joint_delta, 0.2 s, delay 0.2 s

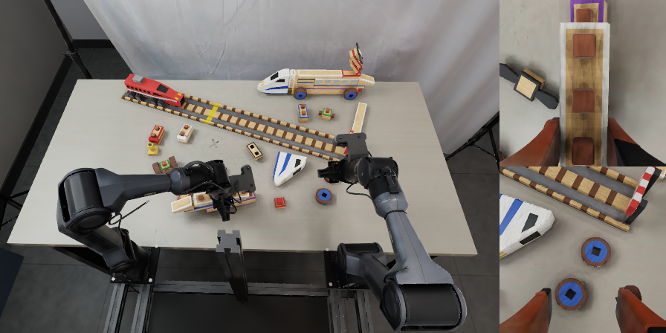R joints -5 57 -35 4 46 -6, 226 -276 171, 49 5 -87, 11 -99 0, 51. L joints -66 92 -57 15 55 5, 177 54 99, 25 3 -97, -94 -23 -25, 31. Camera -192 -49 903, 50 3 -86, 3 -100 -2

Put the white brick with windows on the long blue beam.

R500500500500500500501 L520491512490484538487
